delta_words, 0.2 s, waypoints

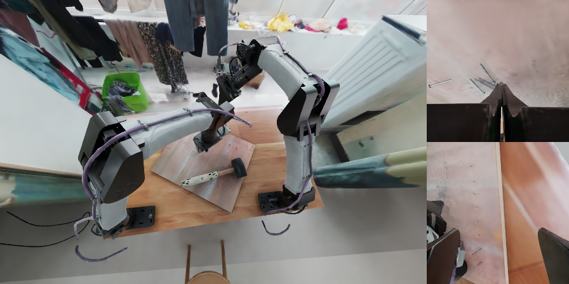R 66 440 378, -69 71 -14, 41 55 73, 87. L -31 524 177, -5 100 -4, 64 0 -77, 1. Camera 565, 5 92 39, 100 -5 0

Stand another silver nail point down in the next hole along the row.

R right 0 tipaway 0 L right 6 up 24 away 3 tipaway 10 cw 2 tipright 10 close 1
